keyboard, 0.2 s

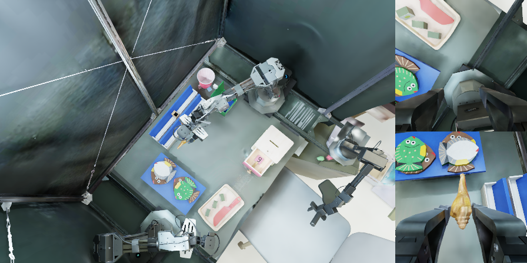R -64 1301 257, -41 79 -46, -72 3 69, 27. L -55 1277 -172, 0 100 -1, -14 -1 -99, 52. Camera 1511, -1 97 22, 100 1 0

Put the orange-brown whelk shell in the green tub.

R> d18 f3 w19 i1 e2 l1 x13
